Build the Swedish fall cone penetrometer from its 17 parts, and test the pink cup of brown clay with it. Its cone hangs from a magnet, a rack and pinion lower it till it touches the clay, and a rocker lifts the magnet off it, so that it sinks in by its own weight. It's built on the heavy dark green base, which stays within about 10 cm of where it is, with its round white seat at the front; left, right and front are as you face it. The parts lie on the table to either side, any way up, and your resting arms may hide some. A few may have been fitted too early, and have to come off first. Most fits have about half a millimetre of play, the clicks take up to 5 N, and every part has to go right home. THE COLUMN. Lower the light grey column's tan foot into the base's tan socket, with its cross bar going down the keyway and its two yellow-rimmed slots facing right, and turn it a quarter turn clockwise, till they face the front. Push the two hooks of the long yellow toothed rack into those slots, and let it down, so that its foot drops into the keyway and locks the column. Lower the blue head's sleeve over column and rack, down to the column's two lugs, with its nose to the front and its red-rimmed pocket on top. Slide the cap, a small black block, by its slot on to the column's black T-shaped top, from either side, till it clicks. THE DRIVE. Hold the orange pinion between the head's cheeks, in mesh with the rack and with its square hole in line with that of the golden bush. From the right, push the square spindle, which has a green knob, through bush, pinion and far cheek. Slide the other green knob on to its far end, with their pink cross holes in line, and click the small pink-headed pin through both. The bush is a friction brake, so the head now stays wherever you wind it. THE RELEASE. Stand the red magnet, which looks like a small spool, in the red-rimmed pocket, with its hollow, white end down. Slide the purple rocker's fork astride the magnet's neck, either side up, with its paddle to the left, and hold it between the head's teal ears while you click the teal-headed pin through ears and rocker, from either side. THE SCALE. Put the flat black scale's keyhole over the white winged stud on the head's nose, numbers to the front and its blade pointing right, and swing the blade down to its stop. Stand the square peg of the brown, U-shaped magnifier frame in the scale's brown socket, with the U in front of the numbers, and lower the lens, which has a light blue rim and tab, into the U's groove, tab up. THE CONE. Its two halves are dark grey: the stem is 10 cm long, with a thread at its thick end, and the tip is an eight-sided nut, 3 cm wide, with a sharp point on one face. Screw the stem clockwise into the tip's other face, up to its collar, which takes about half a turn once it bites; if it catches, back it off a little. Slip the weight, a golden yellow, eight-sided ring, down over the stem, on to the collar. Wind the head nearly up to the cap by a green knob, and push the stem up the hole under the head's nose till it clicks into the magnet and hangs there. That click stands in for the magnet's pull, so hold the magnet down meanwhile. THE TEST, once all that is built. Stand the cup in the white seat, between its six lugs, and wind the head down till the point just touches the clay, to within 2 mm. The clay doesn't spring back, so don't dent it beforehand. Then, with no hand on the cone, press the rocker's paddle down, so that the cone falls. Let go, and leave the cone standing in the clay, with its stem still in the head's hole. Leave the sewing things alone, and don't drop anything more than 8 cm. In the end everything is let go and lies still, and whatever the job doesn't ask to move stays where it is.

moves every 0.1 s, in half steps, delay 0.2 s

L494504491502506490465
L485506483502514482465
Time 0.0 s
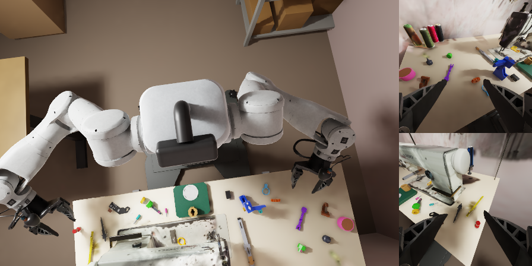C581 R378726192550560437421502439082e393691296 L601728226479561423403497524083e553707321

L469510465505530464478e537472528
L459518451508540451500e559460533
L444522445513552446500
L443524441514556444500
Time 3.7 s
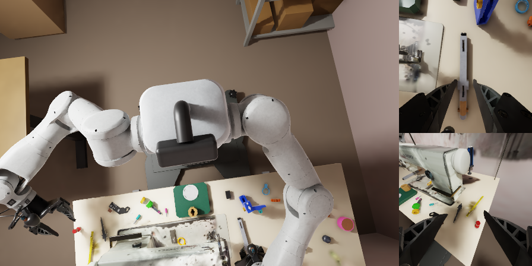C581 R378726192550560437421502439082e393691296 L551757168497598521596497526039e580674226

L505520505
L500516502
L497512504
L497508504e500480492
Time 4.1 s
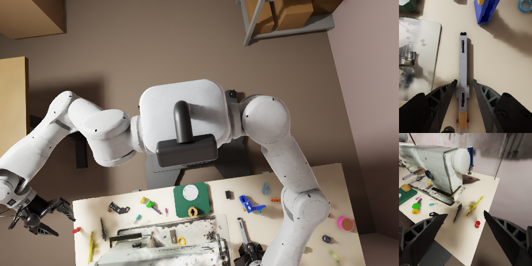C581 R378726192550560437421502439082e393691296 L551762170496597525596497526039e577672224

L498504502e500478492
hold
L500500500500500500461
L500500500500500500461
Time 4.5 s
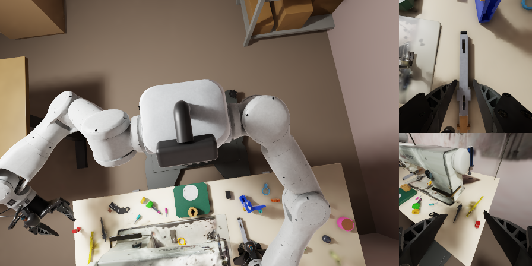C581 R378726192550560437421502439082e393691296 L551763170496597525597497526039e577670223

L500500502500500500475
L500500502500500500485
L500500502500500500485
L500500500500500500485
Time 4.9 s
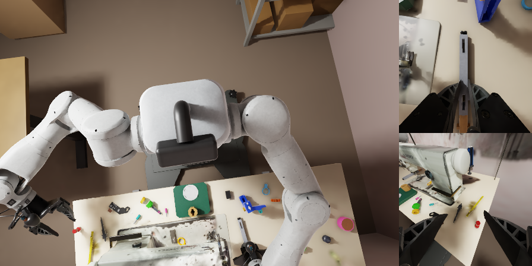C581 R378726192550560437421502439082e393691296 L551763170496597525597497526016e577671223

hold
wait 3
R506490491497496504460 L500494500
R510480482495492505460 L500488500
R523456460491482512472e464462486 L500470500500498502490
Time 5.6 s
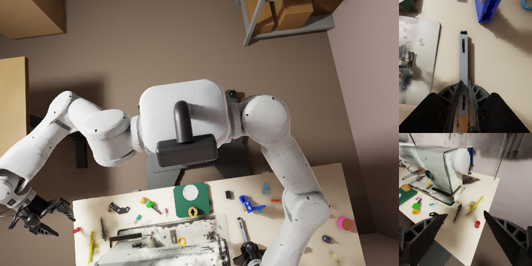C581 R378726192550560437421502439082e393691296 L551763170496597525597497526016e577670223

R532440445488476518491e454450476 L502458500499494504490e521458498
R541436443487470522500 L501458504499482512490e535456509
R543432440484468519500 L504460509500472518490
R550426439482468519500 L502474519506458530490
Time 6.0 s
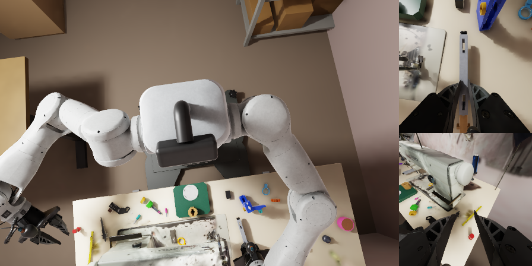C581 R383716183552560440430490429041e387684292 L550758171492596525595500530016e581666224

R555426440483468521500e459442453 L497484524508450539490
R564426446483466521500e461434451 L501492527514448540490
R567432453485464521500 L500494529518450541490
R570434458486466519500 L490486530520452539490
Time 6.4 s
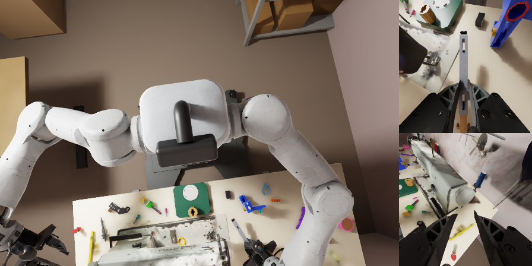C581 R393701171557561445450472418041e379676281 L548753175463590523580518557016e590664231

R576434459486466519500 L482476537522456539490
R583438466486464519500 L460458547523462537490
R586440471486464519500 L444446554523464536490
R592446479486464519500 L432432559525470536490
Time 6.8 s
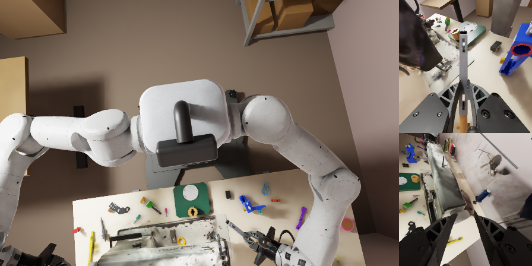C581 R408688162561564453476458412041e374665270 L544748182432571518550526583016e597667240

R597448484486462519500 L432430563527472536490
R602454493488460520500 L428428562527474536490
R603458497490460520500 L429430565529476537490
R605468506490460520500 L430430563531478539490e520508559
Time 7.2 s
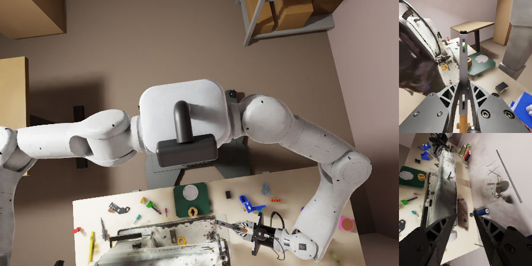C581 R426677158563568463506448415041e373653258 L530735193413548512523519595016e605666253

R606472512492460521500 L430430563533480540490e515510556
R604482522494460519500 L427430564533482540490
R601486527494460519500 L427430566533486540490
R597494535496460520500 L430434559533488538490
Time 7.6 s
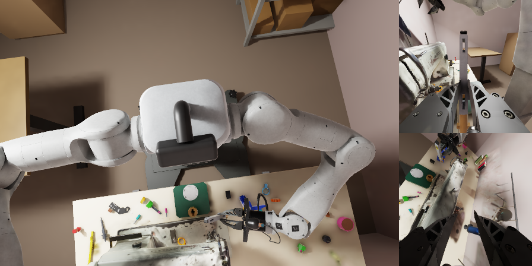C581 R445671159562574474533445423041e376641248 L517722203403524505506503600016e609667263

R596496539496460520500 L434440552531492537490
R594506546498460520500 L455462519523496527490
R593512554500458520500 L471480490516498520490
R589520564502458521500 L488496471506498509490
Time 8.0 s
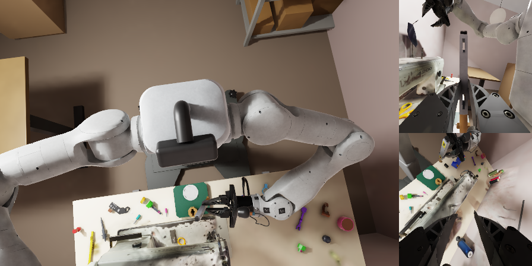C581 R467669166556582490563450441041e384627235 L502707214400494497498479598016e609668268

R584526569502458521500 L497504467
R574534575503458523500 L501502476e491518492
R567538579505458524500 L500498490e496512501
R558542584509460524500
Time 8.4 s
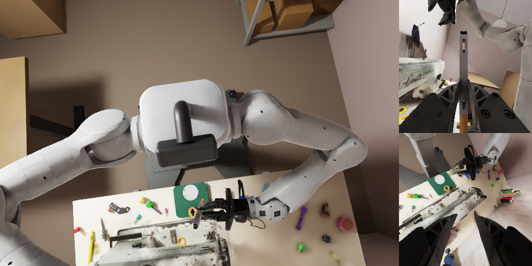C581 R485673179543590505584461463041e395618225 L500707210401488496499474597016e607672265

R548546584509462524500
R537550577510466520500e573466474
R529554576510470519500e570470478
R516556552505482515500
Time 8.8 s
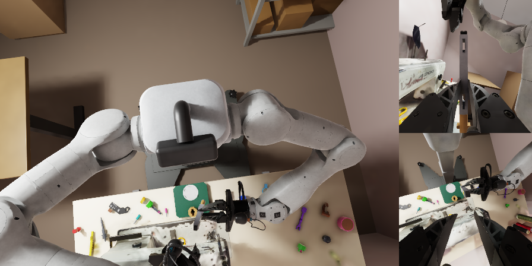C581 R496681196525595520597478487041e409612217 L500707209401488495499474597016e607673265

R512556539504490509500
R506544522503496505500
R503532515
R501516506
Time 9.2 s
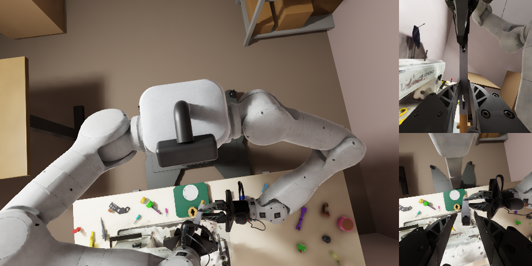C581 R500691205514596525599486497041e418609214 L500707209401488496499475597016e607673265

R499508504
hold
hold
hold
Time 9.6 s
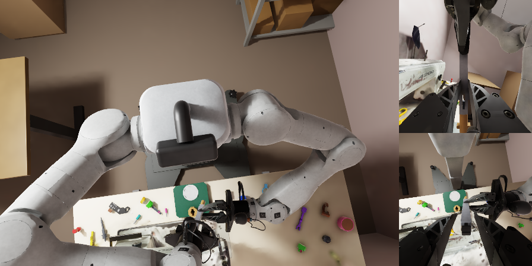C581 R500695206513596526599487498041e419610212 L500707209401488496499475597016e607673265

hold
R500506502
R502510502
R505522507
R506530509500498500500
R504534511
R504532509
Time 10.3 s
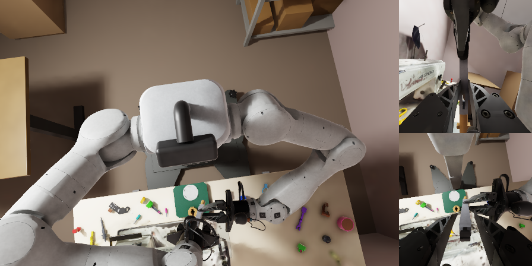C581 R501698207513596526599487498041e420610212 L500707209401488496499475597016e607673265

R502524509
R501518506
R501510504
R499508504
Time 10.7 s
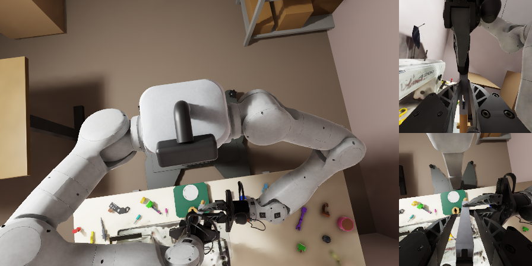C581 R502703209513596526599487498041e421612210 L500707209401488496499475597016e607673265

R500504502
hold
hold
hold
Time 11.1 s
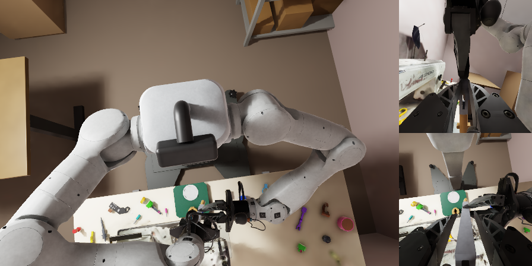C581 R502705209513596526599487499041e422613209 L500707209401488496499475597016e607673265

R500500500500500500460
R500500500500500500460
R500500500500500500474
R500500500500500500486
R500500500500500500486
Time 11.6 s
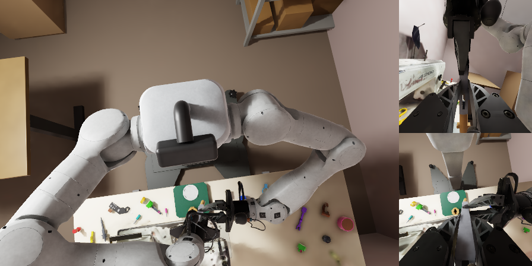C581 R502705209513596526599487499016e422613209 L500707209401488496499475597016e607673265

R500500500500500500486
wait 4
L500500500500500500519
L500502500500500500519
L500502500500500500516
hold
L506502499
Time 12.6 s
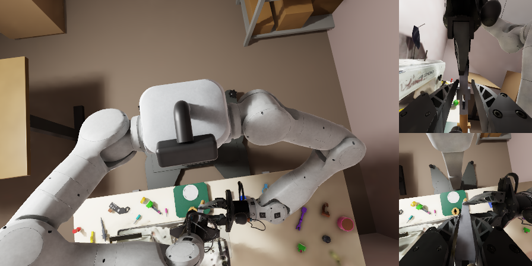C581 R502705209513596526599487499016e422613209 L500707209401488496499475597032e607673265

L510502500
L523504499
L535506499
L546508497
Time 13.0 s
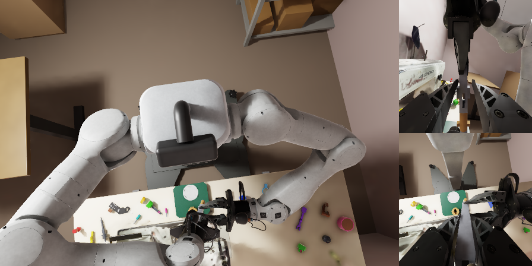C581 R502705209513596526599487499016e422613209 L501707209401488496499475597034e607673265

L551508499
L543508499
L531506498
L525500499495494493526
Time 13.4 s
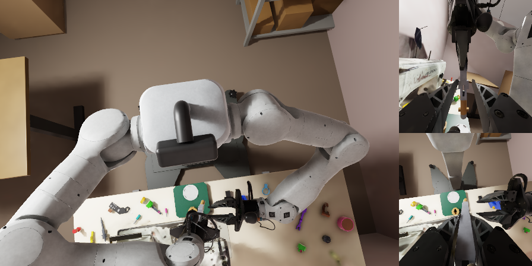C581 R502705209513596526599487499016e422613209 L510708210401488496500475597034e609671268

L523496497491490484526
L535486499480488469515
L547478500470484459500
L558472498465482452500
